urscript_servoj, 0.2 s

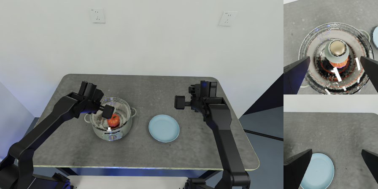R joints 1 72 81 -48 -1 0, 357 -296 306, 76 2 -64, 2 -100 -1, 86. L joints -23 83 80 -49 0 -1, 352 150 236, 57 -24 -78, -39 -92 0, 86. Camera -100 -50 848, 67 -1 -74, 1 -100 2
servoj([0.0125, 1.2625, 1.4077, -0.8461, -0.0091, 0.0034]) # right
rq_move(0) # right
servoj([-0.4056, 1.4461, 1.3957, -0.8528, -0.0035, -0.0092]) # left
rq_move(0) # left

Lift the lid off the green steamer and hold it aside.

servoj([-0.4191, 1.5101, 1.3560, -0.7538, -0.0059, -0.0124]) # left
